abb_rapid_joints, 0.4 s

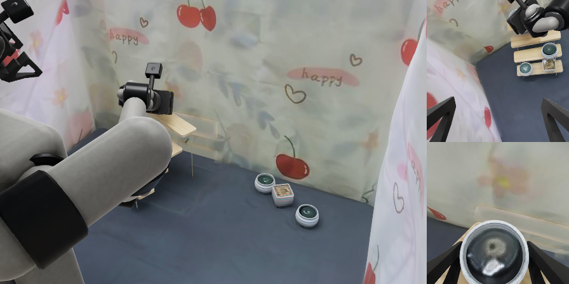R joints -7 -34 -24 -76 -14 49 12, 610 173 232, 78 27 -57, 34 -94 1, 63. L joints -152 100 -117 -134 89 56 7, 272 257 492, 76 2 -65, -31 -86 -39, 89. Camera -208 -458 818, 71 39 -58, 48 -88 0
T_ROB_R: MoveAbsJ [-7.4,-34.2,-24.0,-75.6,-13.8,48.5,11.9], vmax, fine, tool0;
T_ROB_R: g_MoveTo 62.7;
T_ROB_L: MoveAbsJ [-152.3,100.4,-116.9,-134.5,89.2,56.3,7.2], vmax, fine, tool0;
T_ROB_L: g_MoveTo 88.9;

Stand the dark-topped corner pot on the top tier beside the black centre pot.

T_ROB_R: MoveAbsJ [-7.1,-34.1,-24.2,-75.5,-13.8,48.0,12.0], vmax, fine, tool0;
T_ROB_R: g_MoveTo 89.6;
T_ROB_L: g_MoveTo 89.7;
